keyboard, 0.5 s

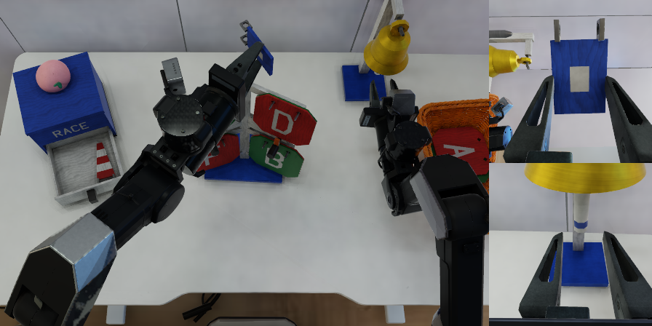R 285 898 522, -3 7 100, 100 0 3, 36. L 17 628 412, 55 -2 83, 0 -100 -2, 45. Camera 1035, 0 93 36, 100 0 0

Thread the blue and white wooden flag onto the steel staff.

L> d1 f17 s1 x45
